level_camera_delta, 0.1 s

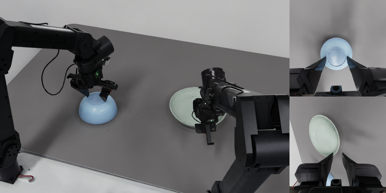R 169 728 690, -7 87 49, 6 49 -87, 27. L -163 732 809, 7 98 19, 93 1 -38, 61. Camera 803, 0 67 74, 100 0 0

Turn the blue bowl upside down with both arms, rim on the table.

R511508494496504496501 L498503501500498501523
